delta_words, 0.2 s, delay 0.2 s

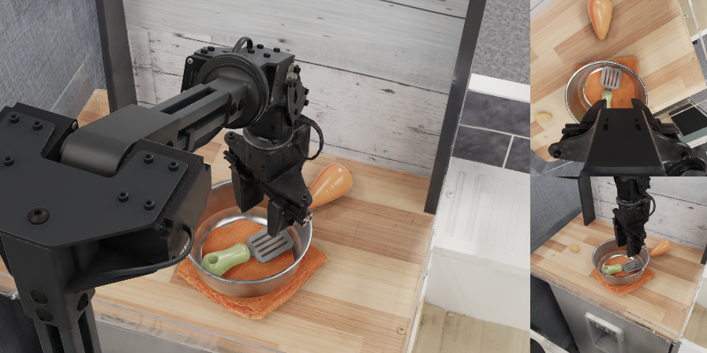R 0 590 473, 0 100 0, 67 0 -74, 29. Camera 684, 0 76 65, 100 0 0

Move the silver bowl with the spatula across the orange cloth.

R up 2 away 2 tipright 1 open 1
